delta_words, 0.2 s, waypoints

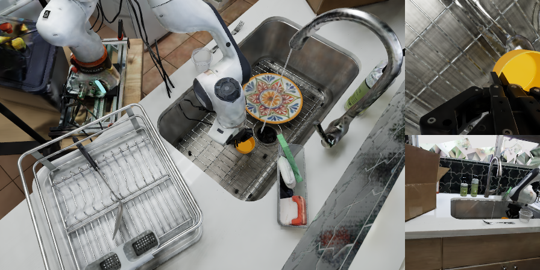R 121 873 412, 17 98 1, 98 -17 10, 4. Camera 976, 0 89 46, 100 0 0

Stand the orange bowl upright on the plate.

R right 26 down 3 away 38 ccw 2 close 4
